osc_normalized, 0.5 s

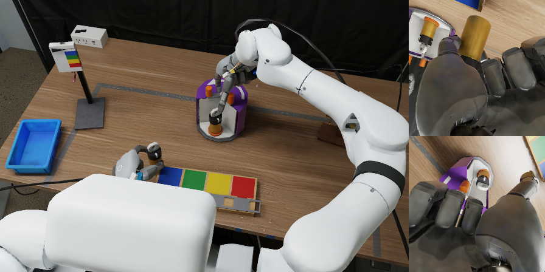R 576 -36 240, -31 1 -95, -94 -16 31, 93, tips -35 -103 244, -33 -217 244, -3 -139 141, 17 -141 135, 35 -148 125. L 427 154 96, 58 -39 -71, 54 84 -2, 37, tips -62 142 224, -62 193 226, -30 149 127, -9 151 124, 10 157 116. Camera -168 -104 1093, 58 10 -81, 17 -98 0

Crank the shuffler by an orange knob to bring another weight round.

[-0.003, 0.001, -0.001, 0.000, 0.000, 0.000, -1.00, 0.000, 0.000, 0.000, 0.000, 0.000, 0.000, 0.000, 0.000, 0.000, 0.000, 0.000, 0.000, 0.000, 0.000, 0.000, -0.040, -0.128, -0.079, 0.011, -0.009, 0.043, 1.00, 0.000, 0.000, 0.000, 0.000, 0.000, 0.000, 0.000, 0.000, 0.000, 0.000, 0.000, 0.000, 0.000, 0.000, 0.000]
